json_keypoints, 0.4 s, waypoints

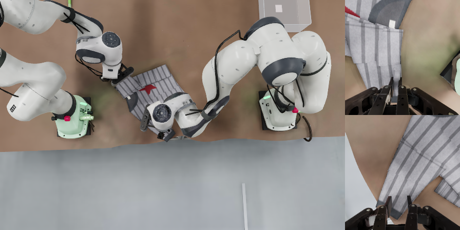R -115 60 42, -1 2 -100, 96 -28 -1, 35. L 145 318 54, -12 23 -97, -64 72 25, 12. Camera -287 13 1303, 18 0 -98, -4 -100 -1
{"right": {"points": [-113.8, 56.9, 162.2, -141.1, 67.2, 42.7, -88.5, 51.9, 41.9]}, "left": {"points": [159.5, 290.8, 169.8, 134.7, 329.9, 58.0, 155.0, 306.9, 49.9]}}

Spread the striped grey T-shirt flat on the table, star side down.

{"right": {"points": [-111.0, 65.1, 173.3, -133.5, 80.9, 53.4, -88.8, 50.2, 53.2]}, "left": {"points": [159.6, 290.8, 169.8, 138.5, 325.7, 56.5, 151.3, 311.2, 51.4]}}
